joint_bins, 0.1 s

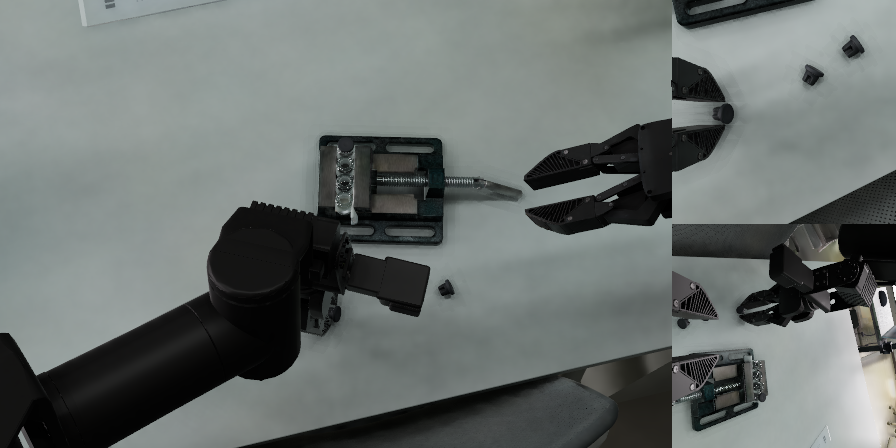R joints -41 -74 59 -99 -53 8 50, 444 -207 192, 16 82 -54, 96 -27 -12, 34. L joints -63 23 -93 -90 -11 40 -67, 418 22 14, -5 -9 -99, -89 46 0, 23. Camera 158 66 1095, 31 -7 -95, -22 -97 0

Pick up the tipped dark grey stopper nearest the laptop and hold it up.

128 128 128 128 128 128 128 81 128 128 128 128 128 128 128 0
